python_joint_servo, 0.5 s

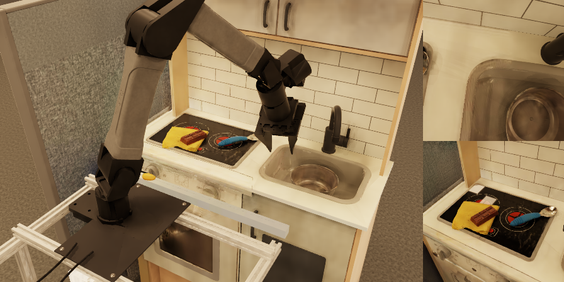R joints -29 110 72 -24 -10 -35, 371 -202 121, 49 -7 -87, 10 -99 14, 52. Camera -469 -504 668, 74 44 -51, 51 -86 0
arm.servo_j([-0.513, 1.912, 1.256, -0.427, -0.180, -0.607])
arm.gripper.move(0.052)

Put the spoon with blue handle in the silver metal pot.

arm.servo_j([-0.315, 1.758, 1.072, -0.316, 0.021, -0.105])
